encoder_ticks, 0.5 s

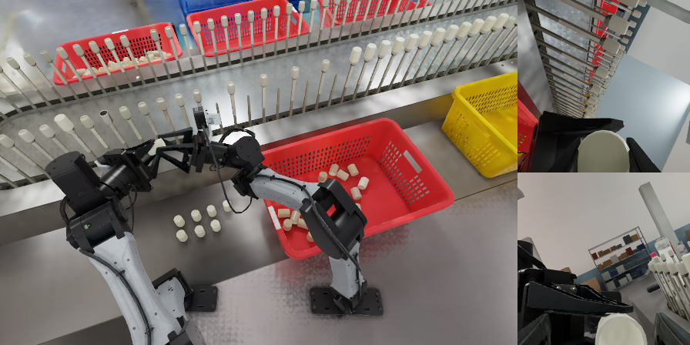R joints 48 111 79 66 -43 51, 266 227 387, -9 91 40, 87 27 -41, 65. L joints 35 49 66 -39 54 -96, 261 254 377, 91 -34 -22, 33 31 89, 28. Camera -116 -4 874, 54 3 -84, 2 -100 -2
2591,3315,2950,2794,1558,2628,65,2446,2605,2800,1602,2657,954,28

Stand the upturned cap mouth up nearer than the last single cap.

2598,3337,2958,2787,1575,2632,66,2446,2605,2800,1602,2653,954,23
